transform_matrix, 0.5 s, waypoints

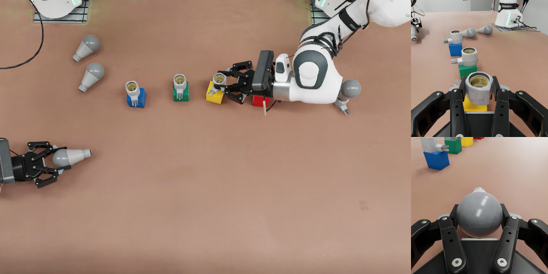R 599 -398 46, -32 89 -32, 94 33 -1, 59. L 359 71 100, -26 -91 -32, -96 26 2, 45. Camera 859 22 1042, -31 0 -95, 0 100 1
right matrix: -0.100 0.944 -0.316 0.599 0.305 0.331 0.893 -0.398 0.947 -0.007 -0.320 0.046; gripper: 0.059
left matrix: -0.070 -0.964 -0.256 0.359 -0.309 0.265 -0.913 0.071 0.948 0.015 -0.317 0.100; gripper: 0.045

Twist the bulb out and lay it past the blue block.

right matrix: -0.103 0.946 -0.308 0.602 0.307 0.325 0.895 -0.398 0.946 -0.003 -0.324 0.045; gripper: 0.018
left matrix: -0.078 -0.964 -0.256 0.361 -0.282 0.268 -0.921 0.065 0.956 0.001 -0.293 0.096; gripper: 0.006
